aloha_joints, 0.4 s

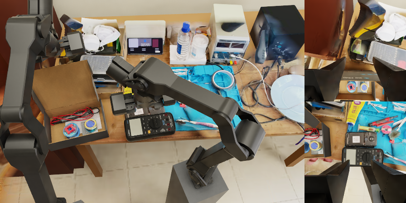R joints 35 75 72 -73 12 41, 231 -112 173, 31 -4 -95, -14 -99 0, 42. L joints -20 114 131 -75 -8 -13, 448 92 270, 53 -4 -84, -8 -100 0, 55. Camera -179 10 859, 51 -19 -84, -36 -93 0
[-0.355, 1.989, 2.285, -1.317, -0.147, -0.230, 0.64, 0.608, 1.318, 1.249, -1.267, 0.210, 0.724, 0.49]

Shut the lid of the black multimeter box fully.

[-0.351, 2.010, 2.254, -1.317, -0.136, -0.232, 0.65, 0.608, 1.318, 1.249, -1.267, 0.210, 0.724, 0.50]
